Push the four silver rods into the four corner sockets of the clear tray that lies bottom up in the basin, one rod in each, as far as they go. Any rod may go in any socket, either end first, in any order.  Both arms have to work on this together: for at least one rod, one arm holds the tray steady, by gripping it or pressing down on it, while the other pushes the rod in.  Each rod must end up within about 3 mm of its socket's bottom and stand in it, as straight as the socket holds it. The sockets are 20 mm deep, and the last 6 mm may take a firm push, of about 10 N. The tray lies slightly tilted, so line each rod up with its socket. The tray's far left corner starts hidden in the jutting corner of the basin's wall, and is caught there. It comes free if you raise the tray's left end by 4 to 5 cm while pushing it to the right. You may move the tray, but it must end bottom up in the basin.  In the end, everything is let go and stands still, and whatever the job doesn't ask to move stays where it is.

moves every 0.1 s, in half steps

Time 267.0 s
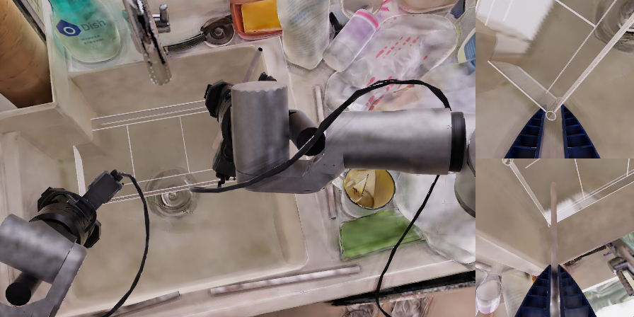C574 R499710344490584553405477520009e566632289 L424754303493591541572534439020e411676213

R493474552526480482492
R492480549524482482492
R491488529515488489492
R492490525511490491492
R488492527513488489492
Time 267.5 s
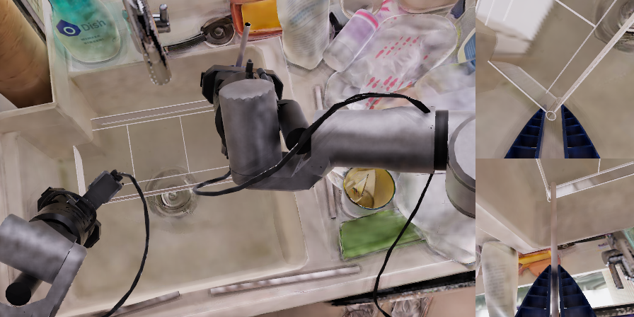C574 R498707355494576565401488505009e562631289 L424754303493591541572534439020e411676213

R488492527513490489492
R490494519511492491492
R491494511506494497492
R491498507504496496492
R491500511504496496492
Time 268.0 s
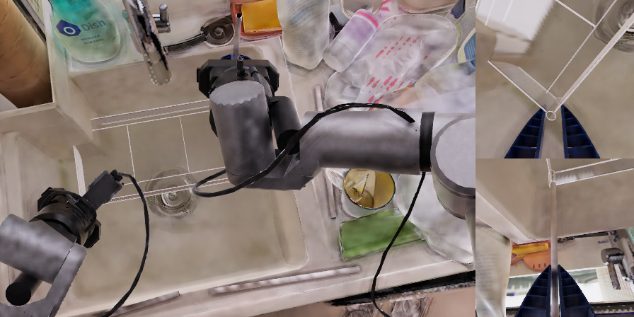C574 R497706359495571570400494499009e558631289 L424754303493591541572534439020e411676213

R491502511507494495492
R491502511507496495492
R489504509504496496492
R491500507504496498492
R496500504
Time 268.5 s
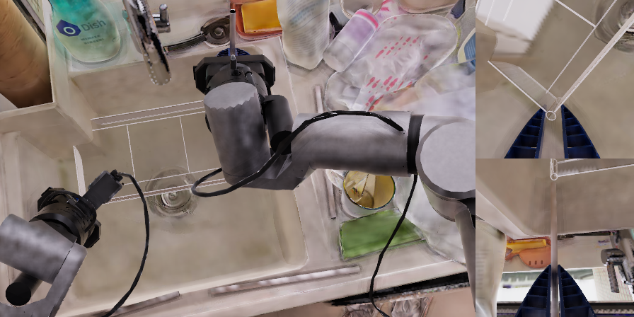C574 R496707362496568573400498496009e556633288 L424754303493591541572534439020e411676213

R494502499
R496502498
R496500498
R496500498
R496500498
R496500498
R496500498
R496500498
hold
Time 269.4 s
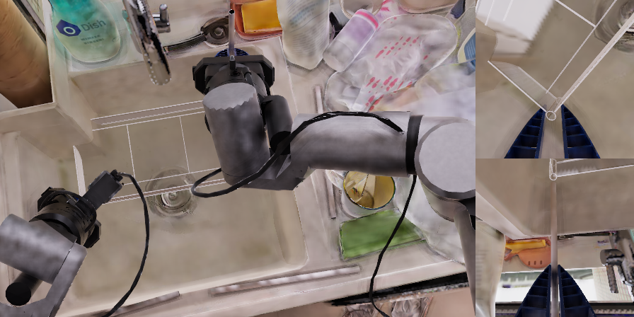C574 R495707362495568573400498495009e556633288 L424754303493591541572534439020e411676213

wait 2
R500506500
R500512502
R500516502
R502514502
R502514502
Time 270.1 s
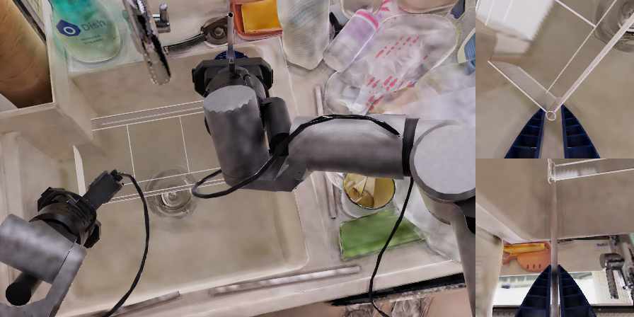C574 R495710362495568573400498495009e555634288 L424754303493591541572534439020e411676213

R502514502
R502512502
R502506502
hold
hold
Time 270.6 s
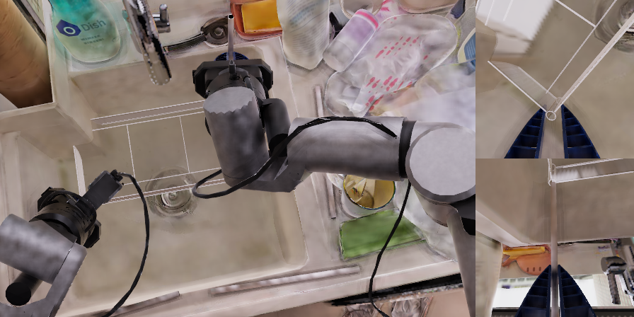C574 R495711362495568573400498495009e555636288 L424754303493591541572534439020e411676213

hold
R502502500
R502504500
R502508500
R502510500
R502510500
R500510502
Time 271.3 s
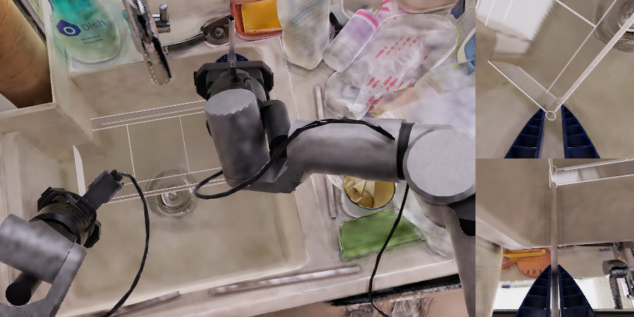C574 R495713363495568573400498495009e554637288 L424754303493591541572534439020e411676213

R500506502
hold
hold
hold
R500502496504500498492
R501502490506500499492
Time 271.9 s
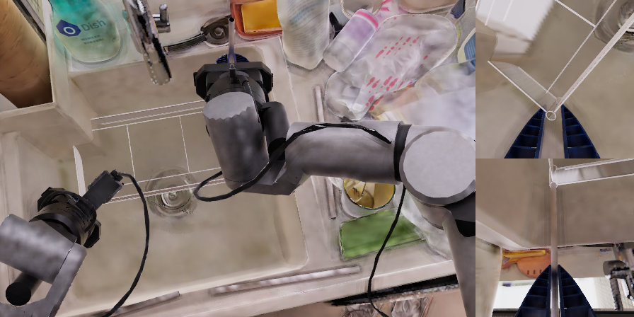C574 R495714362495567574400498495008e554638287 L424754303493591541572534439020e411676213

R499502484510500499492
R500502482514500499493
R500506480514498499493
R500506480512498499493
R501506486508500499492
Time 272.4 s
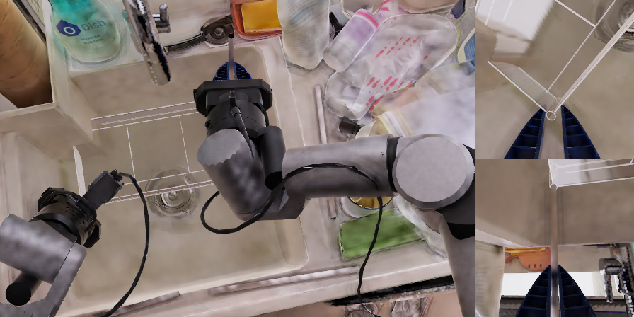C574 R495714358495558582400499495008e554641287 L424754303493591541572534439020e411676213

R501508486508500499493
R501508484510500499493
R501508486506500499493
R501508490504500498493
R501510492504500500493
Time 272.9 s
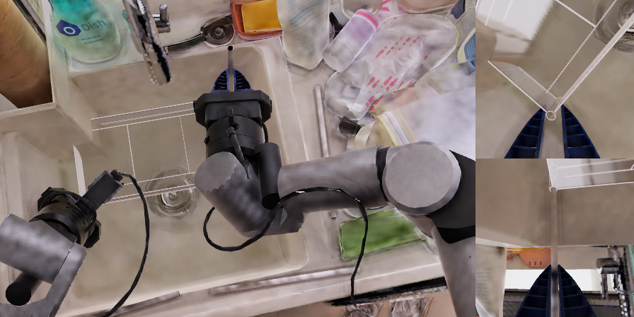C574 R495715356495552585400500495008e552644286 L424754303493591541572534439020e411676213

R503516490
R503520490498500498492
R503524488e492502497
R505526488494500499492
R503524488492500499492
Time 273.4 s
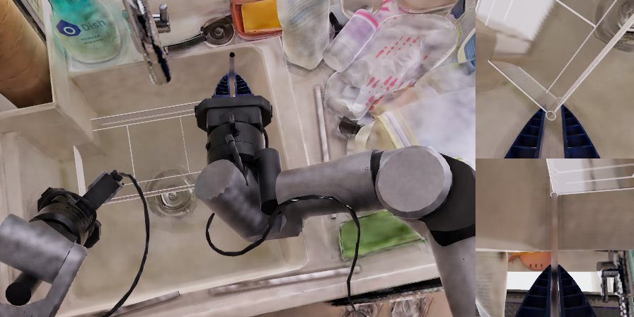C574 R496717355496551586400500495008e551645285 L424754303493591541572533439020e411676213

R503522488494500499492
R503526484494500497492
R504532482492500497492
R500500500500500500492
hold
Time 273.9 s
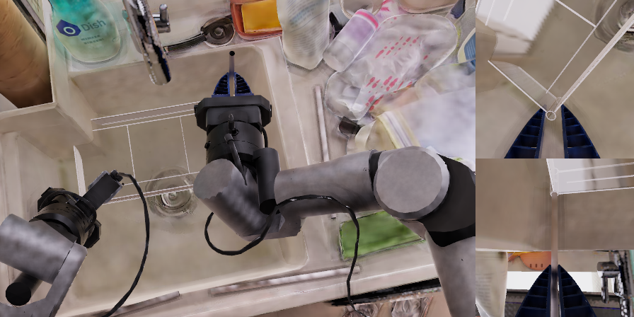C574 R496717356496551586400500496008e551645285 L424754303493591541572533439020e411676213

hold
hold
R502500498 L502492500502500502490
R506498501498500504492 L502486500503500506490
R512498501497500510492 L502474500501500508490
R516498501497498512493 L504468500501500510490
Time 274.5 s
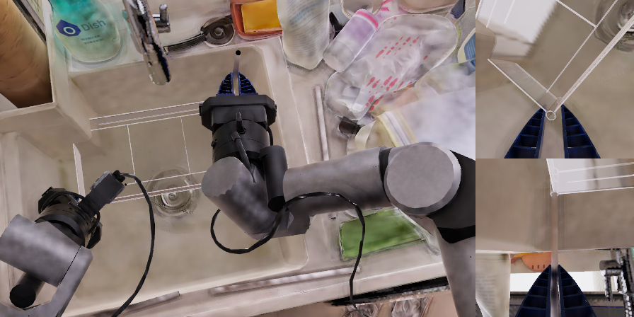C574 R497717356494552585400496495008e555644286 L424751303489590542570537439021e411676213

R520498504499498512492 L506462505501502512490
R522498504499500512493 L510460505499502512490
R526498504497500510492 L516462505499500512490
R530498505497500510493 L522466506499500510490
R536496503 L532478505e500490528
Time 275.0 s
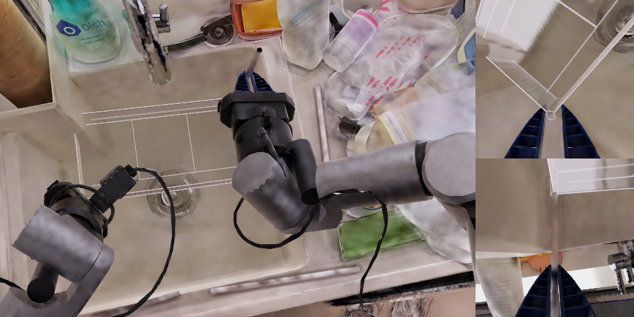C574 R504717356488553584401486495008e564642287 L428742303480589541566543439021e412676217

R538494501 L538488503498502500490e500488528
R531496487498500498493 L531494491
R526498476498500496493 L528500476496502498490
R515500461496498496493 L522506458496502496490
R508502451494498495492 L515508445495500493490e474482478
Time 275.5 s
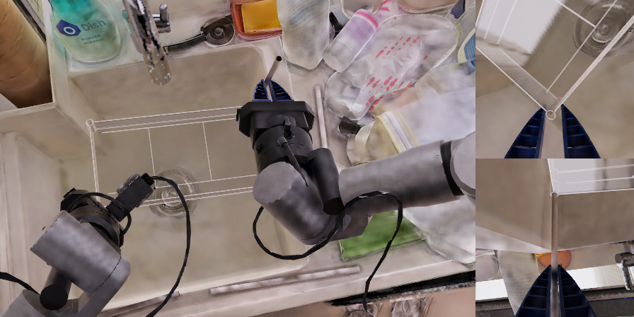C574 R511717350489555583401488495008e570640288 L435742297483591539567540437021e411675217

R503504444494500495492 L509510441494500495490e468474477
R503504446497500494492 L507510446496502496490
R498504454497498492492 L506522452495502492490
R493504463497498490492 L503528462497502490490
R494502479499500492493 L500518478499502494490
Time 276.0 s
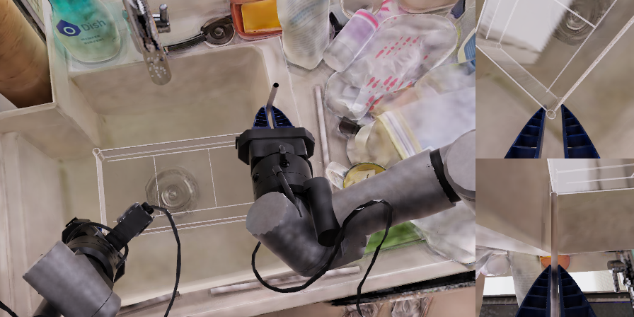C574 R511717339493558581400495495008e568640288 L437747286490593536568533435020e406671210

R491502485499500494493 L499518486499500494490e486484497
R491502489501500492493 L499520492499500492490e486484499
R491502491501498492493 L499518492499500494490
R493502493501498494493 L499516492498500496490
R497502494 L499512494
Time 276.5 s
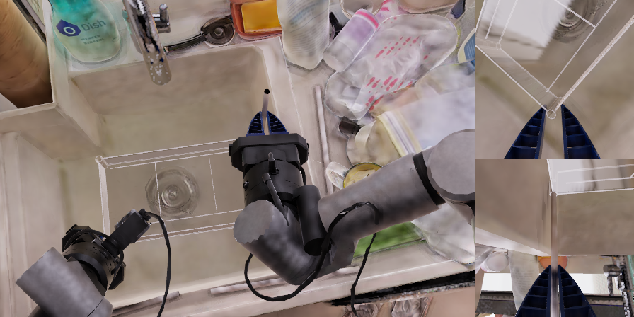C574 R510718337496557582400501495008e564640288 L437751284495593536570529435020e404670208

R496504496500500496493e480492500 L498510496498500496490
R494504497e478490500 L498512496
R494504497501500494492 L498512498498500496490
R494504495 L500512498498500496490
R498504496 L500508498
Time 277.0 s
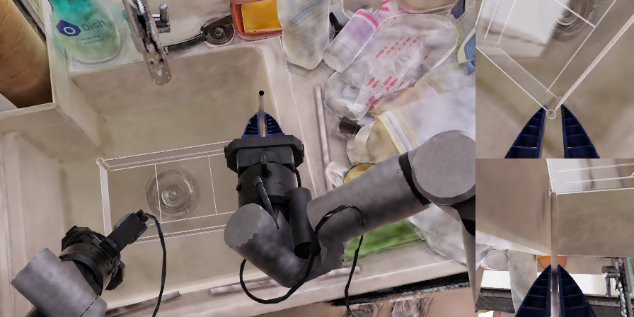C574 R508718337498557582400504495009e560640288 L437753284498594535571526434020e404670208

R500504498 L500504498
R498504498 L500504496
R498504498 L500504496
R498504498 L500504496
R498504498 L500504496
R498504496 L500504496
R498504496 L500504496
R498504496 L500504496
R498504496498498498526 L500504496498500498514
R500504496498498498526 L500504496498500498512
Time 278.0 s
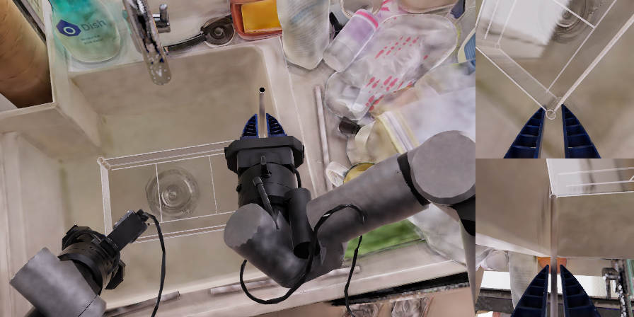C574 R509719336498558582400505495023e560640288 L437754285499594535571525434026e404670208

R498500500500500500518 L497502494498498500509
R498496504 L496502496
R498496504 L496502496
R498496504 L496500498
R498496504
R501490484493504505500 L498476500502496498500
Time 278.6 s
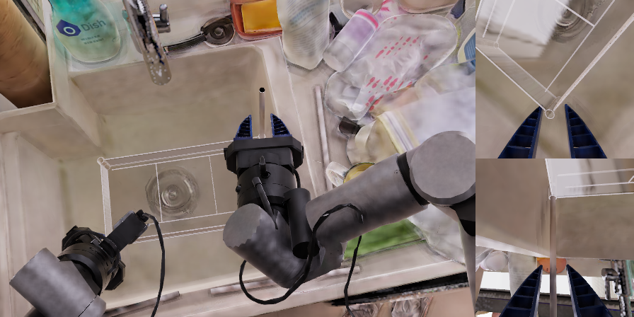C574 R509719336499559581400504495033e561639288 L437753284499594535572525435031e404669207

R503482464485510511500 L498454504503492494500
R502482458479514514500 L493440511509484485500
R500486460476516518500 L488434517518478480500
R503488462476518520500 L485438507520478480500
R505492462474518518500e513454507 L486444497520478480500
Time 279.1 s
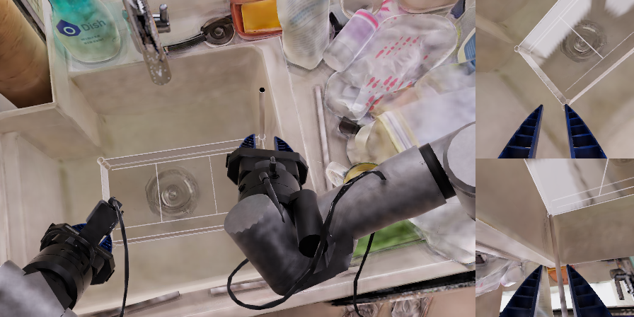C574 R510717324501575566401491511033e566635289 L436737288508587549585520451031e399662198

R508496461474518518500e511448507 L485444487522478480500
R505486468478516516500 L484444478524480480500
R507490463476518518500 L485444471524482480500
R508492461476520520500 L483444466526482480500e515470399
R510496457476520518500e526462500 L481442462526484482500e527474394
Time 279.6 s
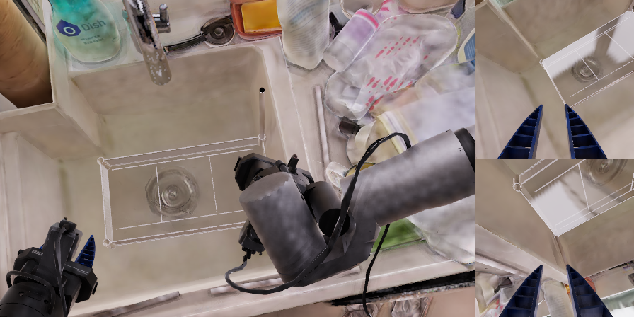C574 R512716313497588547408480532033e572628289 L433721283513570570595512470031e399653177

R510496459476518516500e522456498 L481444460524484482500
R508490483489508509500 L486466473515490489500
R508494481489512511495 L486466473515490489500
R507496464481516514495 L489446471522490484500
R508498473485512511500e520480496 L486460473515492487500
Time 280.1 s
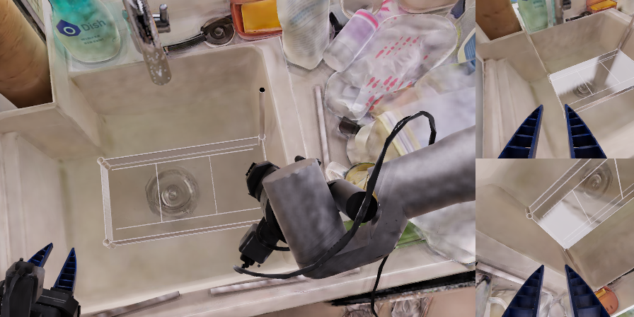C574 R514715305492594533415476548029e579622289 L430708276515553584598504480031e407647158

R508498477487512509500e518478496 L484460475513494491500
R510496475487512511500 L486444475515494489500
R508496473485512513500 L485442471515494489500
R514498461481516514495 L490468481508496495500
R514496457478522516495 L493496491
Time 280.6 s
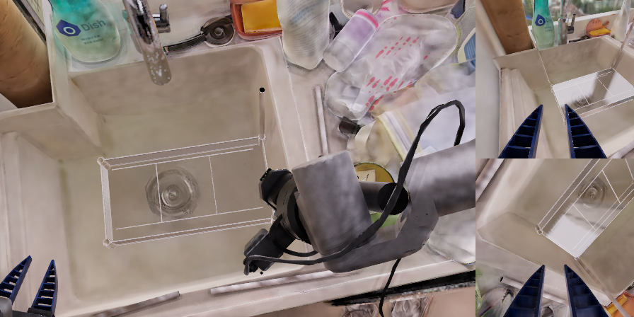C574 R517714297484597520426475562025e587620286 L428696271515542590599499484031e412638149

R516496453476522518500
R516496455476522518500
R520498456476522518500
R518498455478522520500
R520498454478524518500
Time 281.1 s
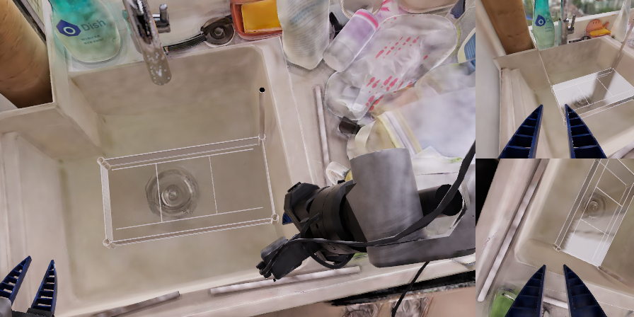C574 R520713285470595504445479581024e602620280 L427696271515542590599499484031e412638149

R520498454478522518500
R518500457478522520500
R520502458478524520500
R522502458478522518500
R522504458478522518500
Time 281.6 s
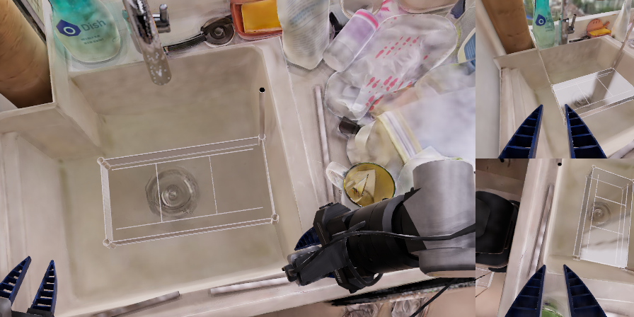C574 R524713274452587494466488593024e615620269 L427696271515542590599499484031e412638149

R521508464480522518500e547506450
R521512468482518517500e538508457
R514510477485514513500
R511514485489510507500
R509516493494508503500
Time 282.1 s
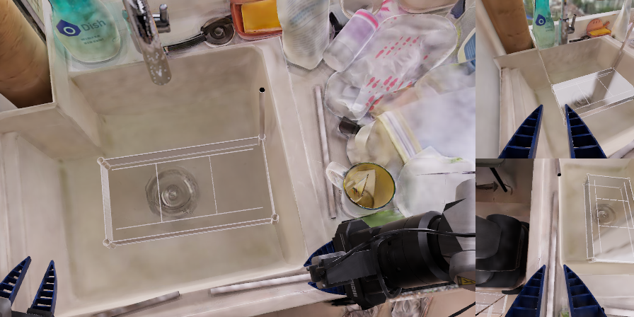C574 R527715268441580490479496598024e623621261 L427696271515542590599499484031e412638149

R507516493496506504500
R507512495496506504500
R507512495496504502500
R507512495498504504500
R505512494496504504500
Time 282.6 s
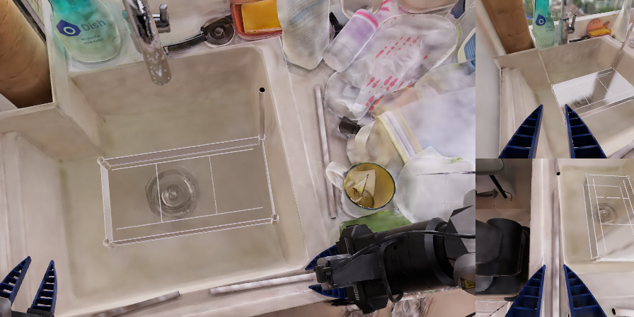C574 R528718267437577490483499599024e624622260 L427696271515542590599499484031e412638149

R506510497
R502504500
hold
hold
R500506500
R498512502500502500500
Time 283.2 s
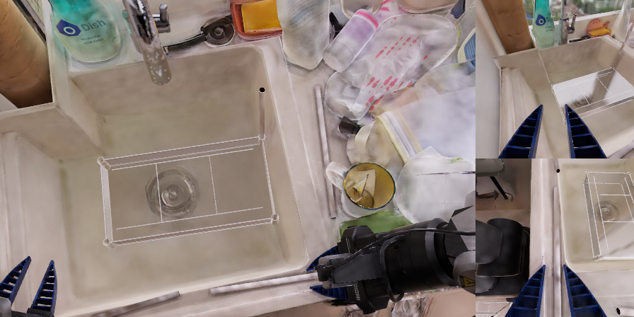C574 R528719267437577490484500599024e624623260 L427696271515542590599499484031e412638149

R498514504
R498512504498502498500
R499512506
R500512504
R500510504
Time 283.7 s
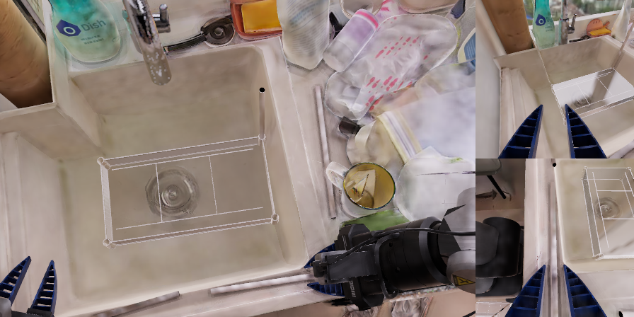C574 R528722268438578490485500599024e622625262 L427696271515542590599499484031e412638149

R499510506
R499510508
R499506506
R500506504
R500508504
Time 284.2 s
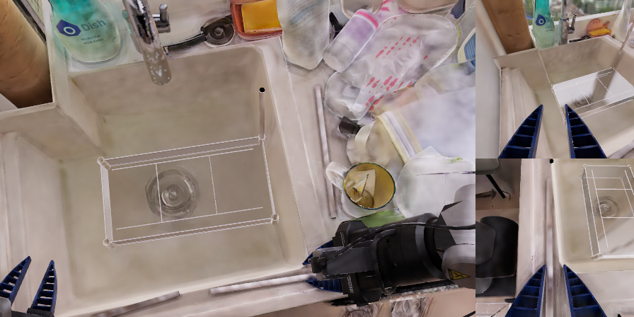C574 R527724270438578490485500599024e622626263 L427696271515542590599499484031e412638149

R502508502
R504510500
R504510500500502498476
R500500500500500500476
R500500500500500500490
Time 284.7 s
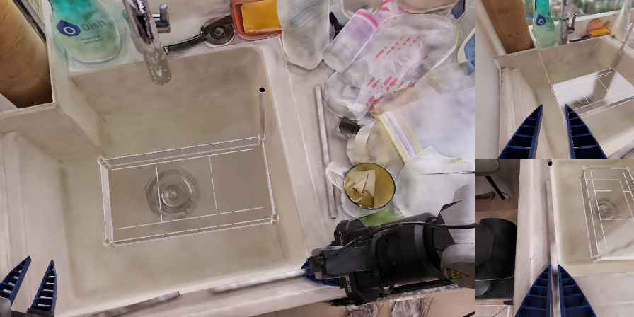C574 R526724270437577491485500599009e621626263 L427696271515542590599499484031e412638149

R500500500500500500492
R500500500500500500492
R500500500500500500492
R494476499504496500492
R488452501506490499492
R469436505516480499492
R457432508524472500492
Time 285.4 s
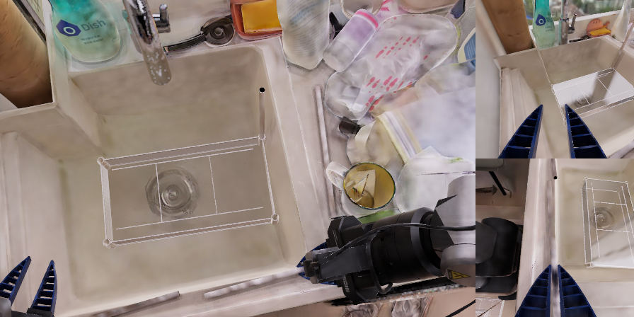C574 R523715270439578490476493597008e620623264 L427696271515542590599499484031e412638149

R451438508524468500492
R451446512524468500492
R451454512526468502492
R451460512526470502492
R453466514524470502492
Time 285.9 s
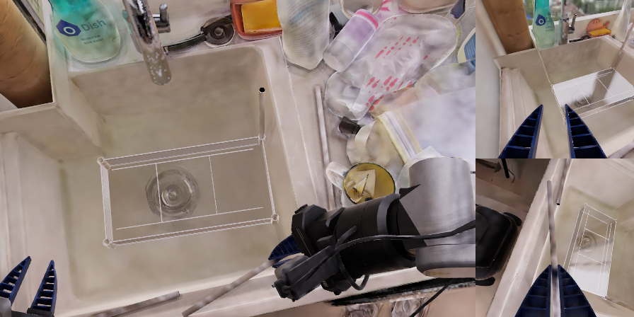C574 R511704273441580491450473583008e613621271 L427696271515542590599499484031e412638149

R450468516526468502492e467510529
R452472522526472502492e465512529
R450474520526472504492
R452478522526472502492
R452480522526472502493
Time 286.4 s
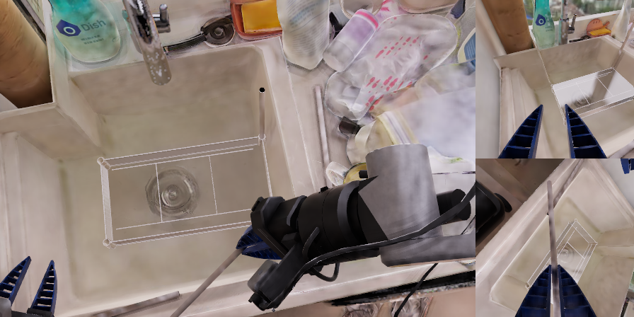C574 R499698278442581494432455558008e604622279 L427696271515542590599499484031e412638149

R452484526528472504492
R454486526528472504493
R454490526526474504493
R453492528526474504493e466516517
R453496530528474504493e469520515
